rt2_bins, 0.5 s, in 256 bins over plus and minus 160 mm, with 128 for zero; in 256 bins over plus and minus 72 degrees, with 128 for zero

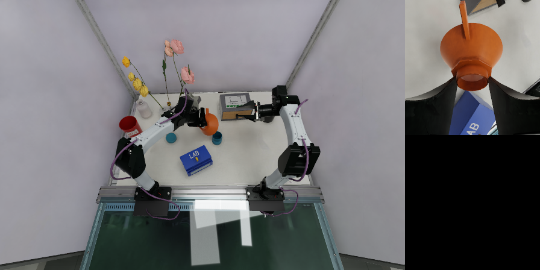R 308 -151 341, 15 93 -32, 90 1 44, 35. L 351 32 186, 51 -54 -68, -36 -84 40, 54. Camera -170 0 962, 50 3 -87, 0 -100 -3

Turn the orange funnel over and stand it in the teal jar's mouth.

0 128 128 128 128 129 128 152 125 108 144 133 84 82 131
